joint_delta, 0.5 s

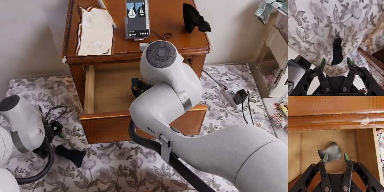R joints 1 -25 32 -130 0 132 31, 455 -28 398, 44 2 -90, 6 -100 1, 64. L joints -4 -14 17 -160 -9 147 -45, 376 361 122, 5 -16 -99, 92 -39 10, 83. Camera -118 15 1123, 60 -1 -80, -2 -100 0

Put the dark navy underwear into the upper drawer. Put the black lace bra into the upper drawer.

R513468414652527320391499 L497512511508486510516501
